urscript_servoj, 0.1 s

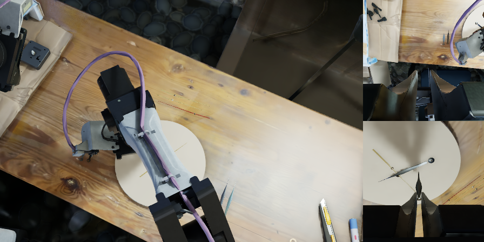R joints 46 126 102 -63 0 -73, 320 56 57, 5 4 -100, 87 48 6, 6. L joints 12 85 111 -88 5 10, 271 280 326, 48 2 -88, 2 -100 -2, 17. Camera 20 -113 1111, 33 12 -94, 35 -94 0
servoj([0.8057, 2.1975, 1.7804, -1.0954, 0.0025, -1.2695]) # right
rq_move(238) # right
servoj([0.2120, 1.4788, 1.9372, -1.5287, 0.0792, 0.1769]) # left
rq_move(205) # left

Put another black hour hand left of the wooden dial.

servoj([0.7874, 2.2518, 1.8629, -1.1278, -0.0072, -0.8903]) # right
rq_move(253) # right
rq_move(208) # left
